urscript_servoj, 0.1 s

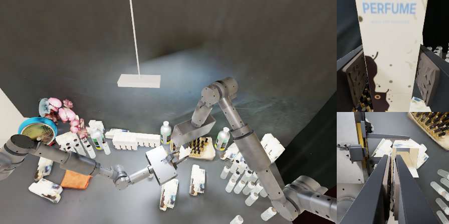R joints 138 -110 -93 -90 14 115 7, 494 -76 367, 16 14 -98, 51 -86 -3, 1. L joints 35 90 14 -59 87 54 -154, 521 -77 262, 50 -87 0, -85 -49 -21, 37. Torso joints 11. Base. Camera 83 0 912, 75 0 -66, 1 -100 1
servoj([2.4082, -1.9120, -1.6172, -1.5661, 0.2412, 2.0060, 0.1185]) # right
rq_move(251) # right
servoj([0.6040, 1.5763, 0.2492, -1.0264, 1.5200, 0.9483, -2.6828]) # left
rq_move(135) # left
set_torso([0.011])
set_base([0.000, 0.000, 0.0000])

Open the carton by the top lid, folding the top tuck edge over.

servoj([2.3697, -1.9157, -1.5338, -1.5539, 0.3437, 1.9734, 0.0602]) # right
rq_move(255) # right
servoj([0.6040, 1.5763, 0.2495, -1.0260, 1.5185, 0.9478, -2.6840]) # left
rq_move(147) # left
